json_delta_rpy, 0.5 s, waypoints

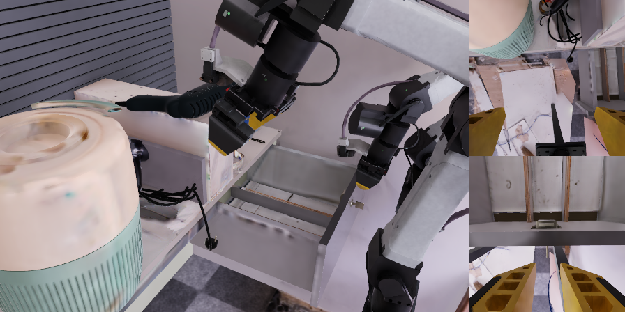R 129 -155 28, 25 0 -97, 0 -100 0, 24. L 272 249 314, 46 -1 -89, -3 -100 0, 94. Camera 16 721 591, 42 -75 -51, -87 -49 0

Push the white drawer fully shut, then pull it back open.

{"right": {"position": {"x": -3.4, "y": 1.5, "z": -68.9}, "rotation": {"roll": 0.2, "pitch": 0.1, "yaw": 0.1}}, "left": {"position": {"x": 0.1, "y": 0.0, "z": 0.2}, "rotation": {"roll": 0.0, "pitch": -0.1, "yaw": 0.0}}}
